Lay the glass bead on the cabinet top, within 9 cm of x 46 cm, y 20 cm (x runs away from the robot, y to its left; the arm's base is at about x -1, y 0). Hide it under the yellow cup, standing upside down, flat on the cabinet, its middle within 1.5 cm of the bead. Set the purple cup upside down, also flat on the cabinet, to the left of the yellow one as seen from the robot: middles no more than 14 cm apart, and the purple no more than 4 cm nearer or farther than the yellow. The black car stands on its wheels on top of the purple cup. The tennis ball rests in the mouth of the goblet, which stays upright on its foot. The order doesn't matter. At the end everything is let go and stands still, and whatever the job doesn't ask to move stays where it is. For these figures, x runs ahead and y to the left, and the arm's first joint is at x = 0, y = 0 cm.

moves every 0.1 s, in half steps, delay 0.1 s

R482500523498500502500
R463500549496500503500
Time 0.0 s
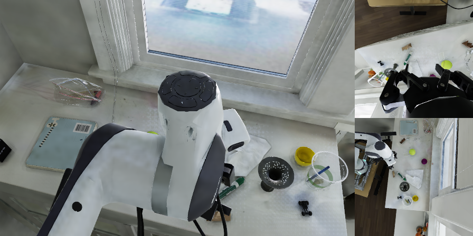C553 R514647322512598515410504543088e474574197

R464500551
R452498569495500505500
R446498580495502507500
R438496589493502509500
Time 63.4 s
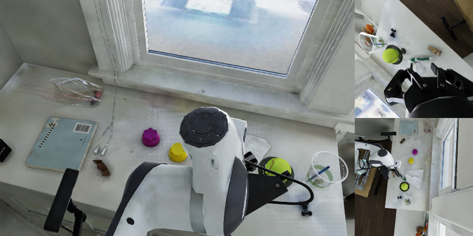C553 R538662321526595518413531462057e481572200

R547500440522516523500
R549498439524518524500
R538500447520516521500
R548504449520516521493
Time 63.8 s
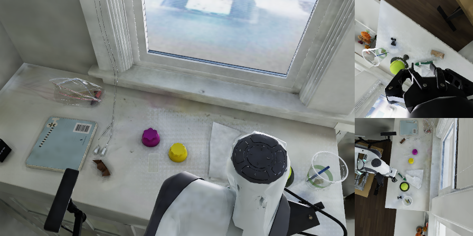C553 R549661314517595526406524476056e482574194

R553508455522516523493
R554512459520514523495
R563520465518514521500
R569526475515512520500
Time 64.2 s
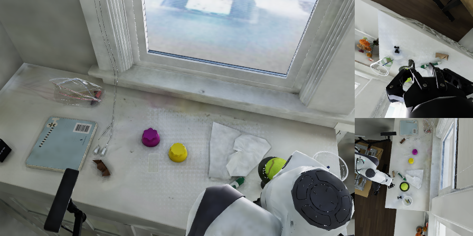C553 R558662309511594533402516486050e484575192

R576530483515512518500
R556524493510506513500
R560526504508504511500
R561530516506502511500
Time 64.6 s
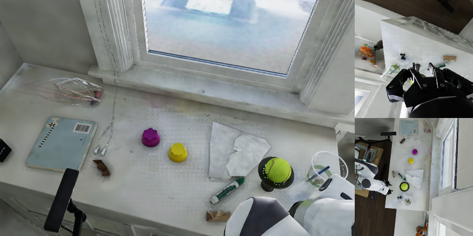C553 R568666305507592538401510494050e489574195

R572534521508504513500
R558530517506502511500
R560534522504502510500
R562536530504502510500
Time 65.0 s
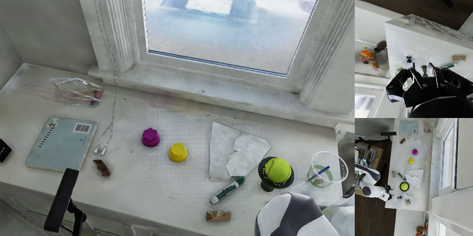C553 R578670305503592540400504498050e496572202

R564538534506502509500
R549530528503500506500
R534530537
R517526544
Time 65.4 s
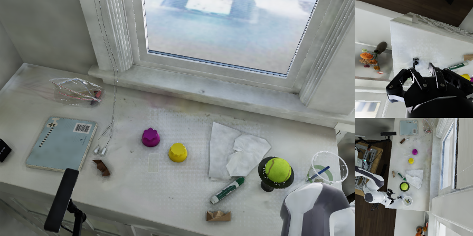C553 R587675308501591541400501501050e502571212

R508526547
R505524544
R506522536
R504514526
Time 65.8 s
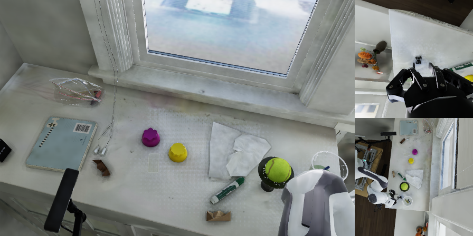C553 R588679314501591540400501501050e504570219

R503512520504496501500
R501512516505496503500
R498514514507496503500
R496518515
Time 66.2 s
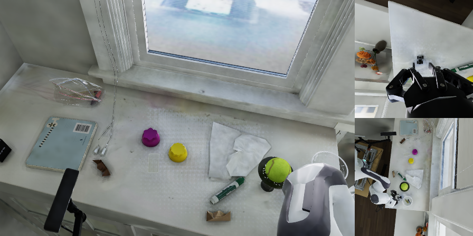C553 R589681316501591541400501500050e505570224

R495518517
R494514515
R496510513
R495504509
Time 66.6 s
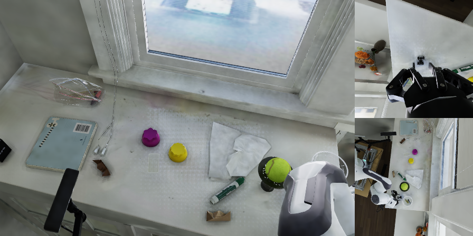C553 R589683317500591541400500500050e505571226

R495502507
R493500507
R493500507
R493502505
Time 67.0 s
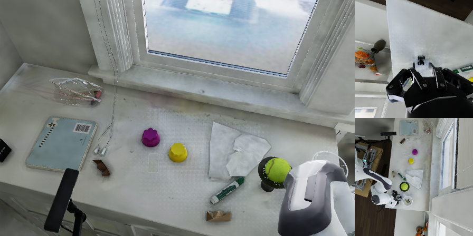C553 R589683318500591542400500499050e505571227

R494502503
R494502501
R496502501
R496502499
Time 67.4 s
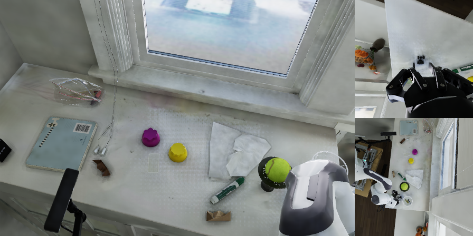C553 R589683318500590543400500499050e505571227

hold
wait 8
R500508502500496500500
R502516502500492500500
R502522502500494500500
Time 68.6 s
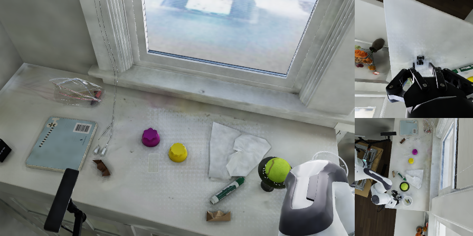C553 R588683318499590543400500497050e505571228

R504528499
R504524499
R504520499
R506516501
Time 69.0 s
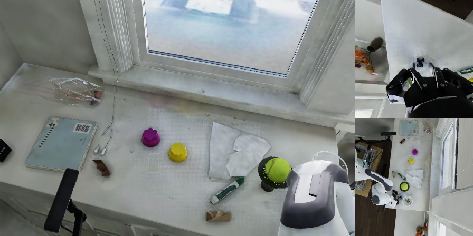C553 R588687318498590543400500496050e505571230

R506512501
R506510501
R506510501
R508510501498500498460
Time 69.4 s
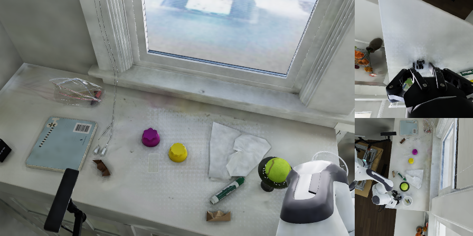C553 R588688318497590543400499496048e505571232

R508510501498500498460
R506510501498500498460
R502512502498500500464
R502514500496500501474
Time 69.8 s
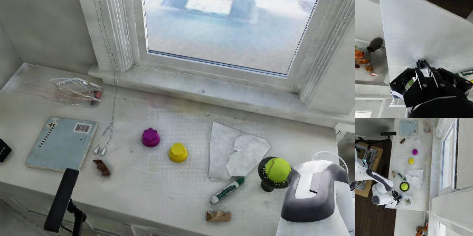C553 R588688318498590544400500496023e505571232

R504514497496500499477
R500482490496500499477
R499450484496500499477
R484420454
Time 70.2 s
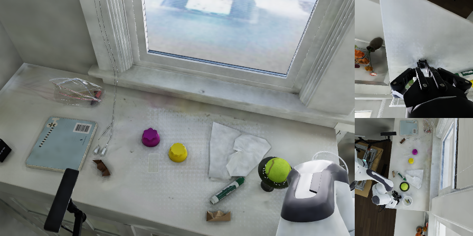C553 R588687318499591542400501495023e505571229

R468394428
R436398431505498505490
R410410444507494505490
R397428462505492505490
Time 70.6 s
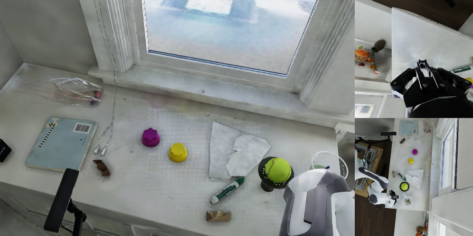C553 R585676311498591541400501493023e502571215

R389446478503492504490
R389458488498492502490
R391464490498494500490
R396470497496494499490
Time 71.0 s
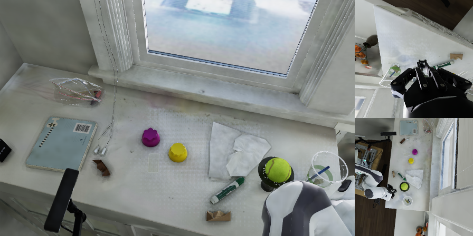C553 R569670311494590543401500487023e497572201

R401472500496492499490
R403474504496492499490
R409478511496492499490
R412482521496492499490
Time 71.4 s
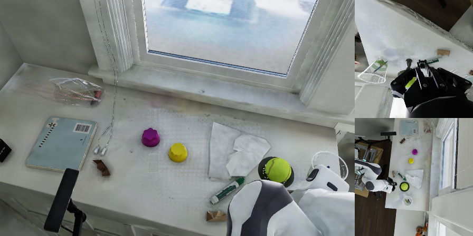C553 R554668315492590542402500481023e493573196

R415486528496492499490
R417488538496492499490
R419490548498492498490
R422492553498494500490
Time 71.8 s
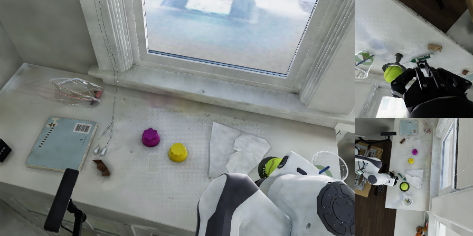C553 R541667321489591541403500475023e492574195

R448492541
R451496547500498500490
R450496553500498500490
R440496565500496498490
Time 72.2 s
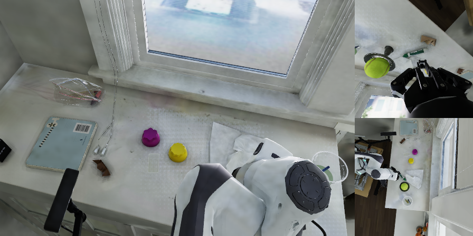C553 R532667326487591540405499470023e494573197

R433494574500494498490
R432494578500494498490
R434494580500494500490
R459494561
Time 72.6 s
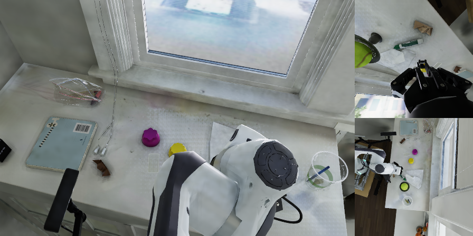C553 R520667335484591539407500464023e495572202

R459494561500498500490
R454494564500498498490
R441492575500496498490
R453492560
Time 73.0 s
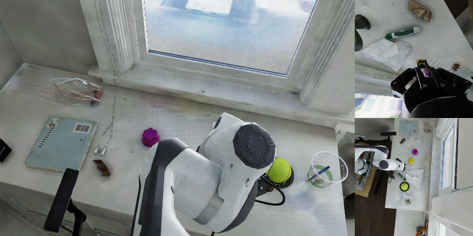C553 R512668342483591538409500460023e496570209

R452494565500498500490
R450494567500498500490
R439492575500496500490
R455492562
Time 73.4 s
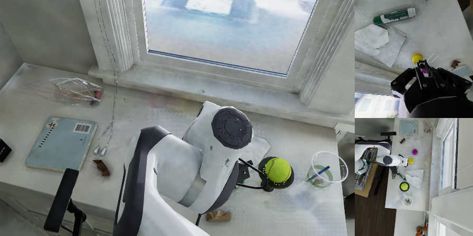C553 R504668349481591537410500456023e496570216

R452496565500498500490
R449500569502500500490
R438502577502498500490
R430510582
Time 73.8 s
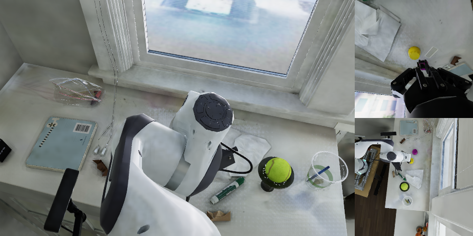C553 R496669357480591537412500452023e495569223

R430514582500500500490
R438518577
R456512564
R467512556500502500490
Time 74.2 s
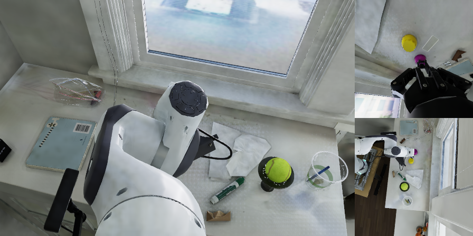C553 R486672365479591536413500450023e493570232

R474510549
R475510543
R476508538
R481504533
